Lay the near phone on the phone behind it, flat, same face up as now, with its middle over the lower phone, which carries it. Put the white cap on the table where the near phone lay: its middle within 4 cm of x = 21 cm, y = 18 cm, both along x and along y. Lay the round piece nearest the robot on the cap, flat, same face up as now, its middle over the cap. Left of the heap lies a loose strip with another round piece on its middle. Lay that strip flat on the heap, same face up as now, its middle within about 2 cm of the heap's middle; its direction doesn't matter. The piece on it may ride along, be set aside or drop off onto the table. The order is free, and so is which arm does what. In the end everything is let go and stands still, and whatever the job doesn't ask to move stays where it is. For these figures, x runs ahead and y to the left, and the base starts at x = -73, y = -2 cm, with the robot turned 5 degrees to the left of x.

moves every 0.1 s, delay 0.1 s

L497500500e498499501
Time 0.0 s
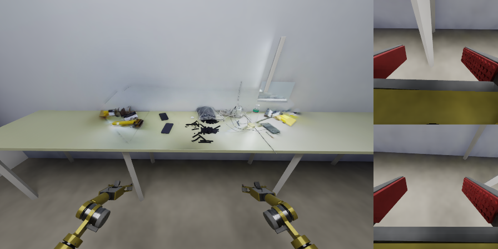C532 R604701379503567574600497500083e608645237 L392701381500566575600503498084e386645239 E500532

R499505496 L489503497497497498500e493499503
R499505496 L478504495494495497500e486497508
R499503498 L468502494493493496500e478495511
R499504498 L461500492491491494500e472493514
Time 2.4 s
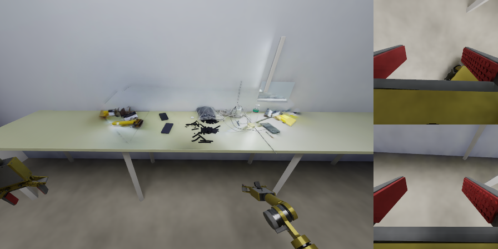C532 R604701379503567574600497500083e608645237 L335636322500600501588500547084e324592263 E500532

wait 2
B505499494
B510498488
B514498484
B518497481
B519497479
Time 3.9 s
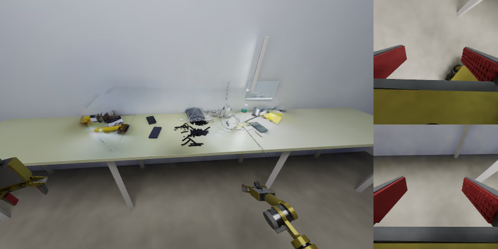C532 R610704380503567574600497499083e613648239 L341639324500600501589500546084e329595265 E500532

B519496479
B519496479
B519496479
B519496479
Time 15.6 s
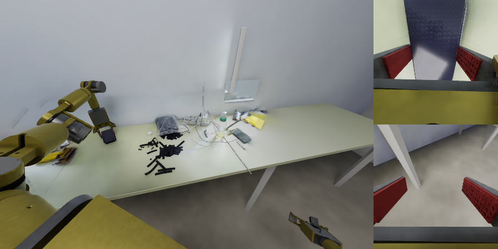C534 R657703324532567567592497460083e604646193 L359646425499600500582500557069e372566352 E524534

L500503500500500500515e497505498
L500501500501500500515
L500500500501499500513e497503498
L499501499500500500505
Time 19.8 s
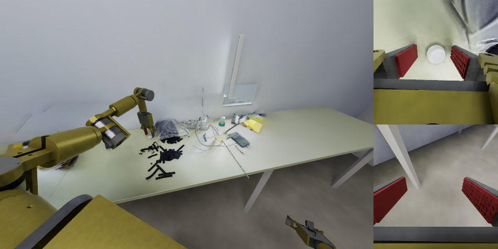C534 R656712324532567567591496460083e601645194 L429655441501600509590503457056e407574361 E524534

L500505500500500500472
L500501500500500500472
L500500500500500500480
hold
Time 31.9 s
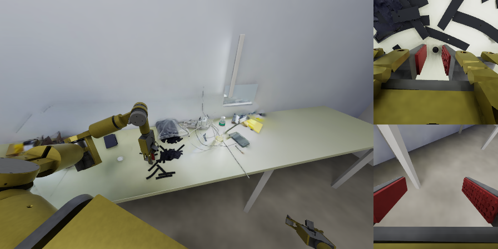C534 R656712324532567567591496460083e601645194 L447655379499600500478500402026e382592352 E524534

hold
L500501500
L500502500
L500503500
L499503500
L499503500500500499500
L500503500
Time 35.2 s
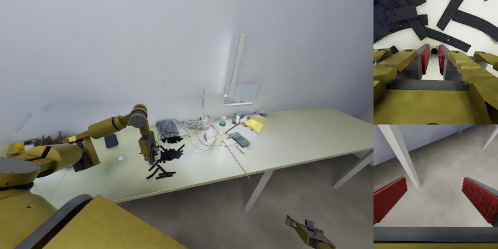C534 R656712324532567567591496460083e601645194 L448657379501600500478501402014e381592351 E524534

L499500500500500500495
L500500500500500500495
L500500500500500500495
L500500500500500500495
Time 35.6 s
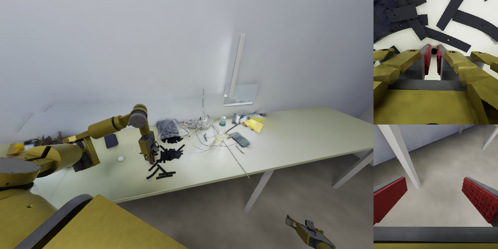C534 R656712324532567567591496460083e601645194 L448657379501600500478501402009e381592351 E524534

L500500500500500500508
hold
hold
hold
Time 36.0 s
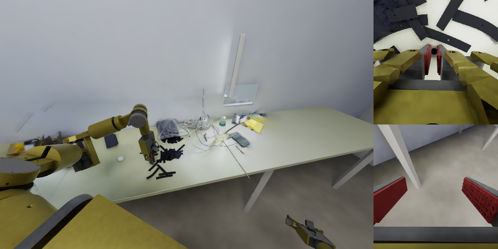C534 R656712324532567567591496460083e601645194 L448657379501600500478501402009e381592352 E524534

L500496500
L500491500
L496486501
L492483502
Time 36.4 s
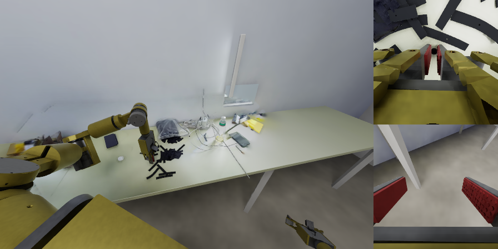C534 R656712324532567567591496460083e601645194 L447654379500600500478500402009e381591352 E524534

L495489501
L499497501
hold
hold
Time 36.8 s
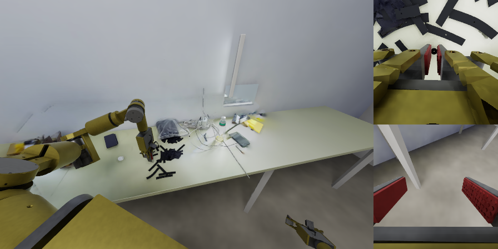C534 R656712324532567567591496460083e601645194 L446651379501600500478500402009e380589352 E524534

L497500501e498502499
L490500506e494506495
L479500511500500499500e489511491
L468500514500500498500e484515486
L457501515e481517482
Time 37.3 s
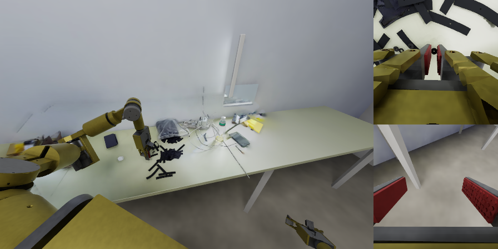C534 R656712324532567567591496460083e601645194 L438650383502600501477501403009e376593349 E524534

L449502514e480518480
L443503511e480518478
L441503506e480516477
L442503501500499501500e482514478
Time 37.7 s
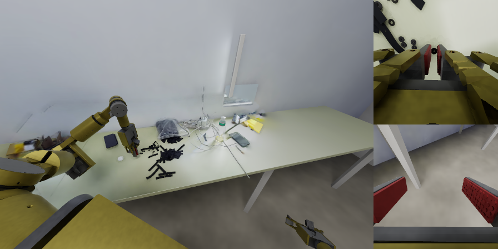C534 R656712324532567567591496460083e601645194 L414651388502600501477501403009e369599340 E524534

L449502499500499502500e485511481
L461502497e489507486
L476501497e493504491
L491500499e498501497
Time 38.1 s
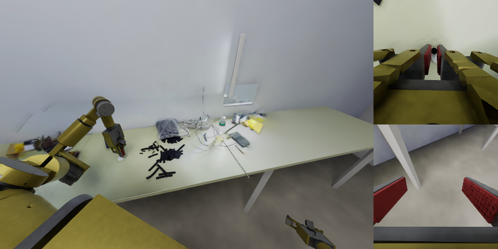C534 R656712325532567567591496460083e601645194 L398651387501600501478501403009e364603334 E524534

L498500500
hold
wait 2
L499503499
L498505499
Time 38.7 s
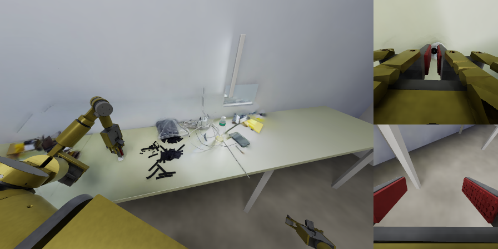C534 R656712324532567567591496460083e601645194 L397652387500600501478501402009e363604333 E524534

L497506499
L497506499
L499503499500499501519
L500501500500499501520
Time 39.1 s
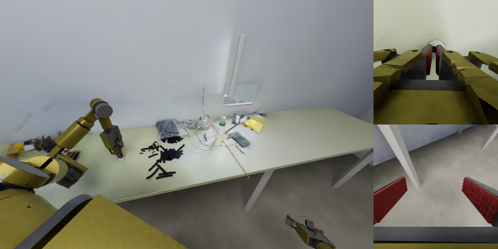C534 R656712324532567567591496460083e601645194 L396654387500600501478501402011e362604332 E524534

L500500500500500500515
hold
hold
hold
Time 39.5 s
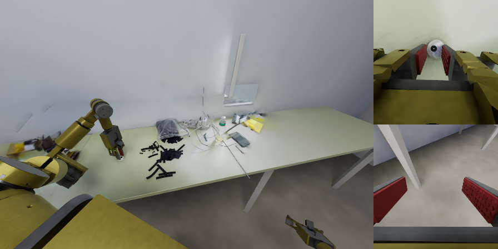C534 R656712324532567567591496460083e601645194 L396653387500600501478501402025e364603334 E524534

hold
L512483502500497500500
L523465503499493500500
L536462506500491500500
L544467508501489500500
L546469507501488499500
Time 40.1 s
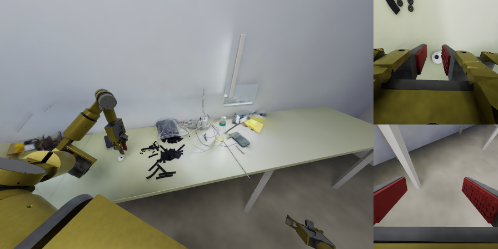C534 R656712324532567567591496460083e601645194 L409640388499600500493500400025e374599343 E524534

L546468507500488499500
L547469507500488500500
L547469507501488500500
L527481504501494500500
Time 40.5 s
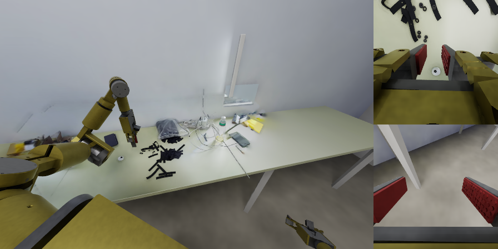C534 R656712324532567567591496460083e601645194 L428627391499600500513500401025e388593353 E524534

L508494501e501492504
Le494496501
hold
hold
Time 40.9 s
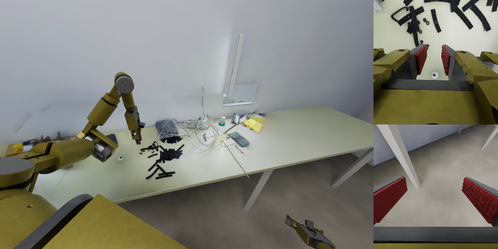C534 R656712324532567567591496460083e601645194 L430626391499600500514500401025e392591355 E524534

hold
L504508501500497500500e499503499
L513529503500489500500e498512495
L521552502500482500500e496521491
L524564499500480500500e495526488
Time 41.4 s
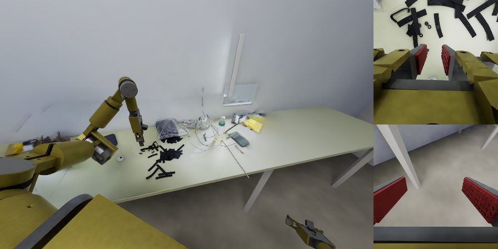C534 R656712324532567567591496460083e601645194 L436637393500600501530501404025e391594353 E524534

L520561495499482500500e495523488
L512542494499488500500e497516491
L504517496500496500500e499507496
L501504499
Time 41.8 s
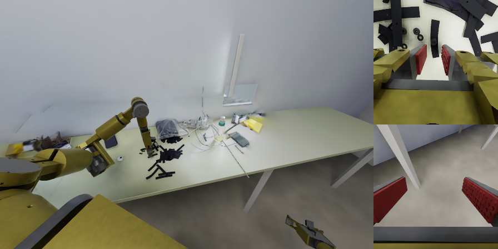C534 R656712324532567567591496460083e601645194 L441654391500600500546500411025e390601349 E524534

hold
hold
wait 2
L499501501499499500500
L498502501
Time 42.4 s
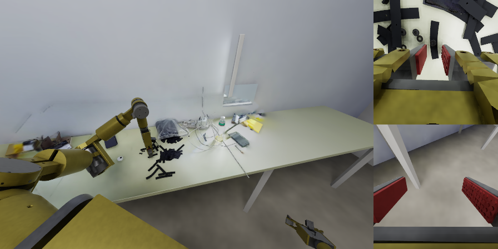C534 R656712324532567567591496460083e601645194 L441655391500600500547500412025e390602349 E524534

L499502501
L499502501
L499502501
L499502500
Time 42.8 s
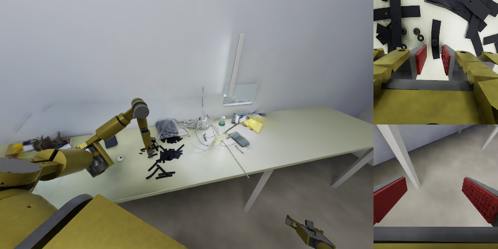C534 R656712324532567567591496460083e601645194 L441655392500600500547500412025e390602349 E524534

L500502500
L500502500
L500502500
L500503500
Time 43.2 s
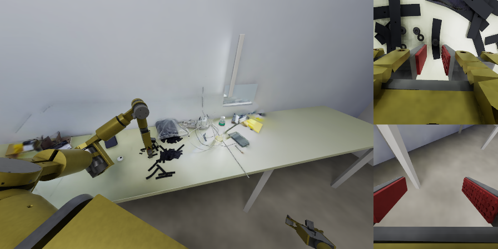C534 R656712324532567567591496460083e601645194 L441656392500600500547500412025e390602349 E524534

L500503500
L500503500
L500503500
L500502500
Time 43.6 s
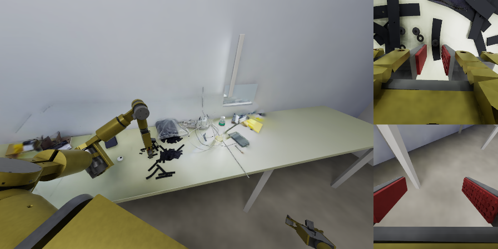C534 R656712324532567567591496460083e601645194 L441657392501600500547500412025e389602349 E524534

L500500500
hold
L500499500
L500498500
hold
L500501499
L500502499
L500501500500500500495
L500501500500500500495
L500501500500500500495
L500501500500500500495
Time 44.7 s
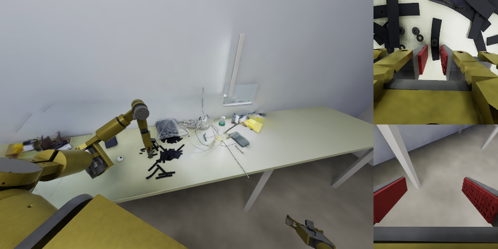C534 R656712324532567567591496460083e601645194 L441657392501600500547500412020e389602349 E524534

L500500500500500500495
L500499500500500500495
L500501499500500500495
L500500499500500500495
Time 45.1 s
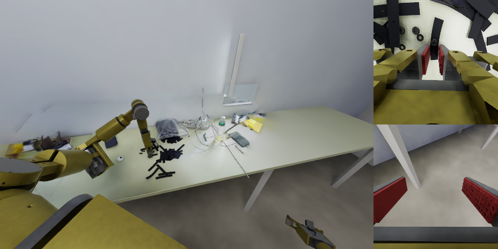C534 R656712324532567567591496460083e601645194 L441657392501600500547500412013e389602349 E524534

L500500499500500500495
L500500499500500500508
hold
hold
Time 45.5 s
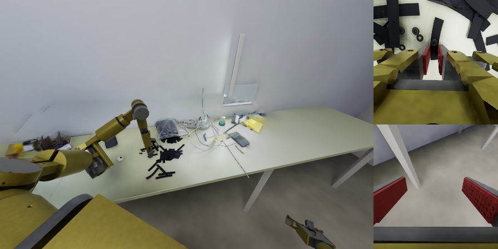C534 R656712324532567567591496460083e601645194 L441657392501600500547500412013e389602349 E524534

L500496500
L500491500
L504483501
L508477502
